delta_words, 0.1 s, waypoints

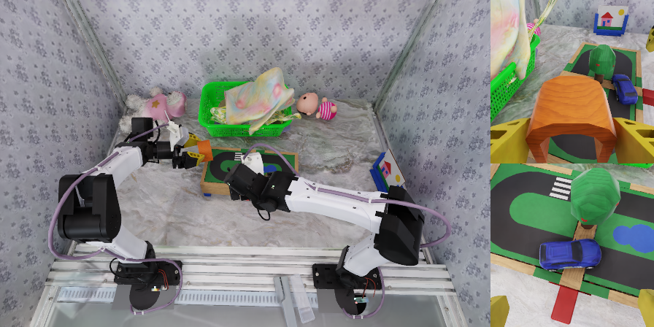R 12 713 412, -14 73 67, 98 -1 21, 87. L -152 684 517, 93 28 24, 25 0 -97, 56. Camera 869, -1 83 56, 100 1 0

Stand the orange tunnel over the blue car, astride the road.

R left 6 down 29 away 24 tipnear 1 ccw 3 open 1 L away 1 cw 1 close 41
